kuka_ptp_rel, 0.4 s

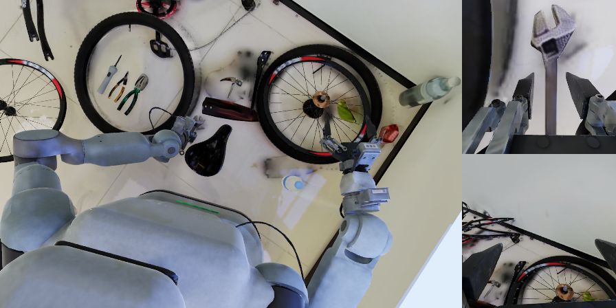R joints -101 63 70 135 40 -33 -23, 417 -328 522, 93 25 -28, 26 -97 0, 101. L joints 40 -49 52 -93 -86 19 -48, 317 134 21, 31 -6 -95, -20 -98 0, 37. Camera 209 -73 1204, 5 1 -100, 27 -96 1

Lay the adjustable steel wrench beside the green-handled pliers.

L: PTP_REL {A1 -0.09, A2 -0.44, A3 0.05, A4 1.10, A5 -0.09, A6 0.11, A7 0.85}
L: GRIP(0.0)
